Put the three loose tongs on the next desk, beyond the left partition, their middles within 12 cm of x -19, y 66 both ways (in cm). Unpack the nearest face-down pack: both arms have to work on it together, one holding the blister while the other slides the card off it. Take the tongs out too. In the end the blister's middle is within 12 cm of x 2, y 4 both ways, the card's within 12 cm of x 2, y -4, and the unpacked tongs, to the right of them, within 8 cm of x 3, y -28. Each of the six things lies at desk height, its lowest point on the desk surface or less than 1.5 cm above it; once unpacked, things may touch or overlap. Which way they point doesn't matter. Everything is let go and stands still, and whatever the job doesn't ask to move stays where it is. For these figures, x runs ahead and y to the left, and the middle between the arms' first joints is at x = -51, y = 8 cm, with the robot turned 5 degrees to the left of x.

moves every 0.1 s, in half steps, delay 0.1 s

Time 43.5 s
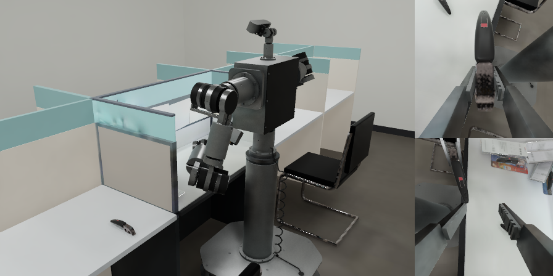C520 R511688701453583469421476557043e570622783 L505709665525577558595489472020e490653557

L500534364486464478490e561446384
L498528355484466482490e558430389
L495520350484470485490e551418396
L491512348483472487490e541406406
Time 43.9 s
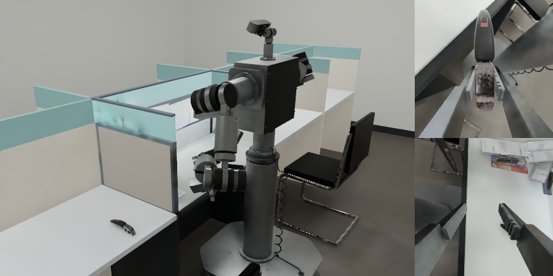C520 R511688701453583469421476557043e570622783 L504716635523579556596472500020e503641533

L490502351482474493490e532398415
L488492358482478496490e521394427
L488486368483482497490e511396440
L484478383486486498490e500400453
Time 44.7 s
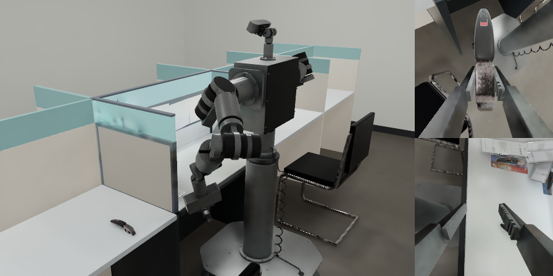C520 R511688701453583469421476557043e570622783 L497710583513589543591472531020e508601508

L491486467e488464494
L495492484497498500490e495480496
L498496494e499492498
hold
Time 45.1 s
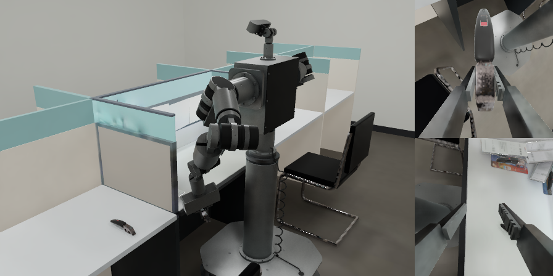C520 R511688701453583469421476557043e570622783 L495708577512591541590473534020e506594506

hold
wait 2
L488504501500498503490e504506502
L456518505500494510490e510526503
L413530509500486517490e514550509
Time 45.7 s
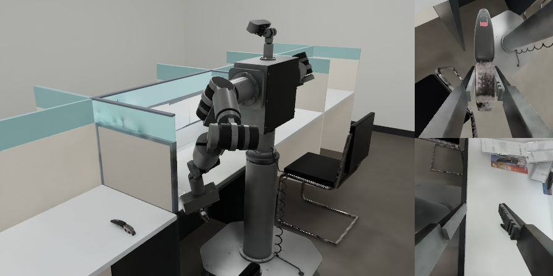C520 R511688701453583469421476557043e570622783 L492708577510591540590475535020e506596507

L377536515499478523490e515572517
L353536523499472526490e509590526
L336530530503468528490e501600536
L331520536506468525490e493602545
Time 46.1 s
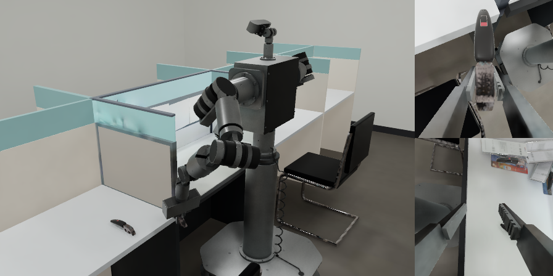C520 R511688701453583469421476557043e570622783 L464716580487591539585490551020e508611511

L335510541509468523490e484600553
L350500542510468520490e477588556
L375492539509472516490e474572553
L405490532508480511490e477552544
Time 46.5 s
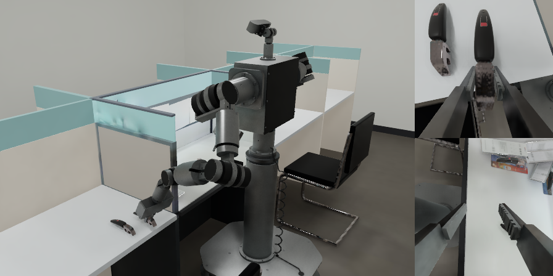C520 R511688701453583469421476557043e570622783 L431718588463585538571499570020e505630521

L445494520505488506490e484530526
L480496510e494510509
L497498502
hold
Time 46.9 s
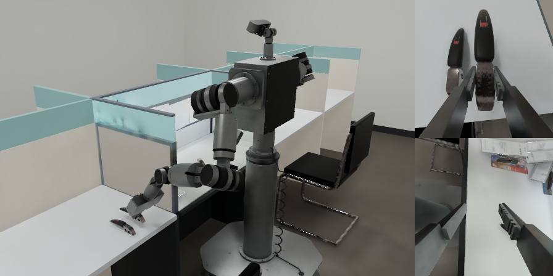C520 R511688701453583469421476557043e570622783 L420717591456582537565500576020e502637526

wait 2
L500512500
L500524500
L500516500
L498512501
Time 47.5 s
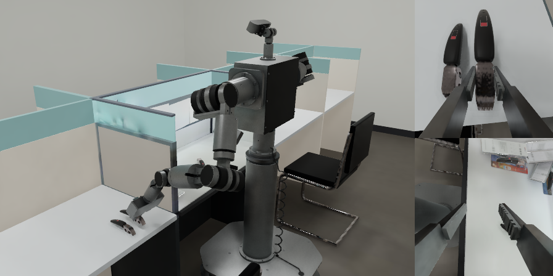C520 R511688701453583469421476557043e570622783 L421720591457582537565500576020e503638527

L498520501
L500512500
L500508500
L500514500
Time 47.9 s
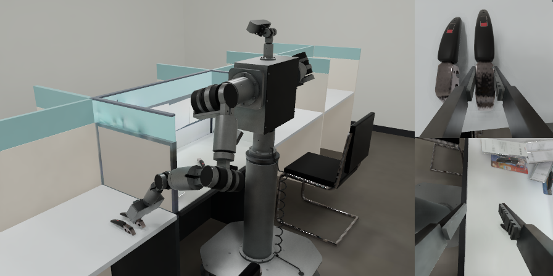C520 R511688701453583469421476557043e570622783 L420723591456582537565500576020e502639528

L500512500
L501508502
L501504502500500500516
L500500500500500500516
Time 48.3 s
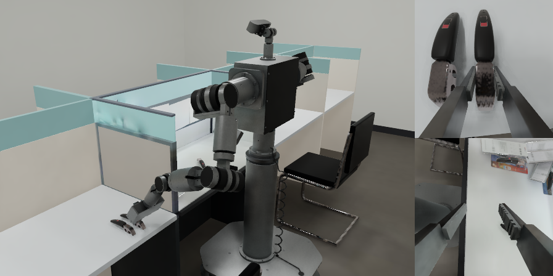C520 R511688701453583469421476557043e570622783 L421725591456582537565500576026e503640529

hold
hold
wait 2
L500490500
L500478500
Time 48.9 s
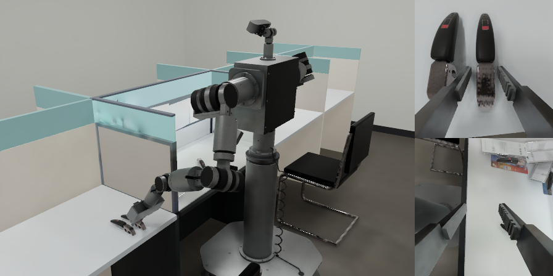C520 R511688701453583469421476557043e570622783 L421724591457582537565500576036e503640529

L500476500500500500505
L500476500500500500505
L500476500500500500506
L500476500500500500505
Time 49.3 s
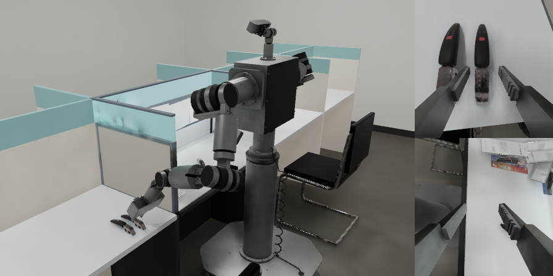C520 R511688701453583469421476557043e570622783 L421719592457582538565500576042e503638528

L500486500
hold
hold
hold
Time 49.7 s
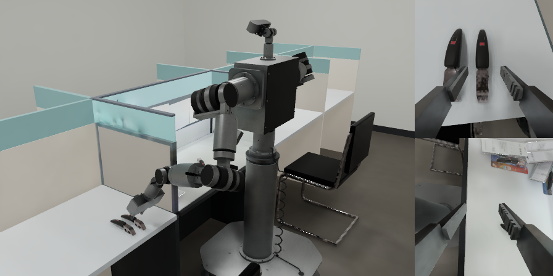C520 R511688701453583469421476557043e571622783 L421717592457582538565500576045e503637527

R497500500500502500500e502502499
R492502503497508500500e502504499
R487506509495516496500e503508498
R479508513492524496500e504512492
R475512516490532497500e505514489
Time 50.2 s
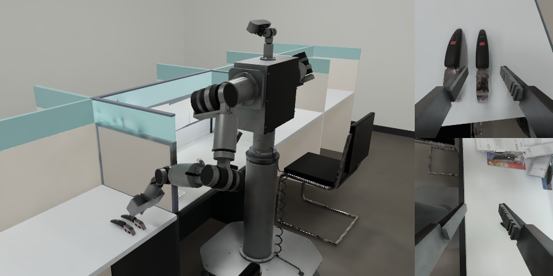C520 R509689703452583471426479564043e571623782 L421717592457582538565500576045e503637527

R471514521489538495500e504518485
R470516527488544494500e504520482
R468518531488548494500e506522481
R468522534486552495500e507522480
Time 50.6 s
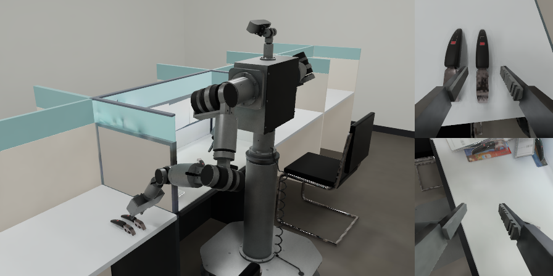C520 R502692708447583480450488586043e572627779 L421717592457582538565500576045e503637527

R472524536484554495500e509524479
R475524540482556496500e510524480
R477526544483558497500e511524477
R481528546483558497500e511524475
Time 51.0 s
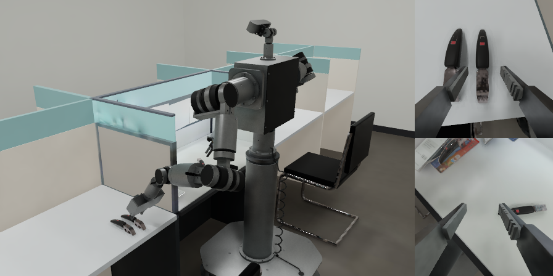C520 R496697717444583493491502600043e574632775 L421717592457582538565500576045e503637527

R487530544482560499500e511522475
R493530545484558499500e511522475
R497528544486554501500e511520475
R501528542487552502500e511518477
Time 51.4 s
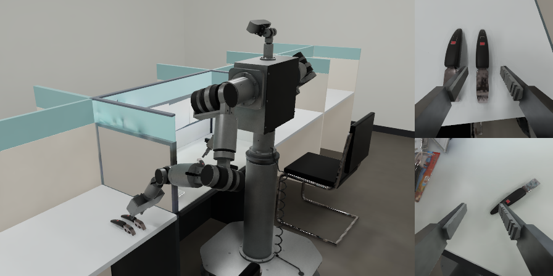C520 R493704727445583508536515592043e576637770 L421717592457582538565500576045e503637527

R505528541490550503500e511516477
R509524536490546503500e509516479
R511520532491538501500e510514483
R510518527494532502500e508512484
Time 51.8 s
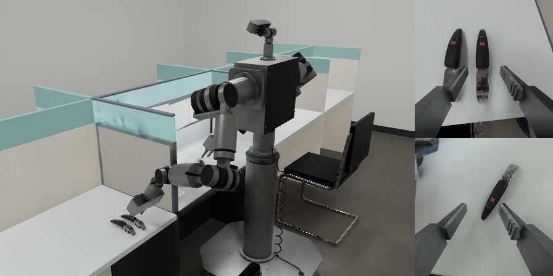C520 R494709736448583520566524571043e579640765 L421717592457582538565500576045e503637527

R508516521495528504500e505508486
R508512514497520502500e505506489
R505506506498510501500e504504495
Re502502499
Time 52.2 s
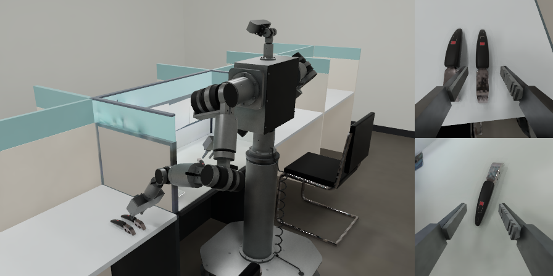C520 R496712740451583527577527557043e580642763 L421717592457582538565500576045e503637527

hold
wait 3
R495508504
R492516506
R490518503
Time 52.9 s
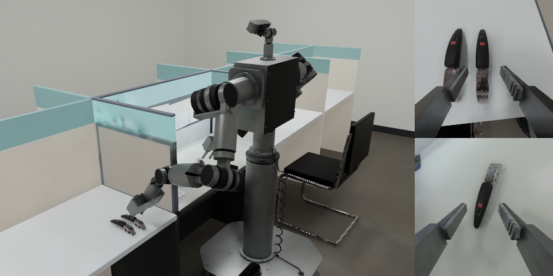C520 R495713742451583528578527556043e580642762 L421717592457582538565500576045e503637527

R490520503500498500500
R489520505
R488522507
R492512503
